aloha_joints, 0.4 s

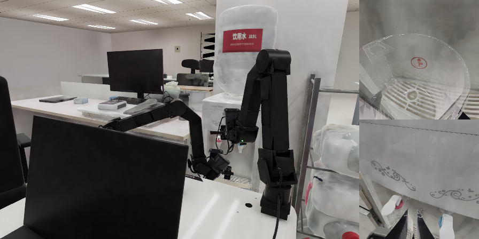R joints 41 104 25 64 19 4, 349 -72 78, 89 35 -28, 37 -93 0, 10. L joints -57 161 78 45 -61 -33, 380 -11 -127, 92 18 -35, 18 -98 -3, 73. Camera -551 -320 374, 85 47 -25, 48 -88 0
[-0.999, 2.810, 1.364, 0.781, -1.072, -0.582, 0.84, 0.714, 1.820, 0.442, 1.117, 0.336, 0.064, 0.12]

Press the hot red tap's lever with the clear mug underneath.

[-1.000, 2.801, 1.362, 0.793, -1.055, -0.576, 0.70, 0.769, 1.921, 0.571, 1.070, 0.331, 0.058, 0.10]
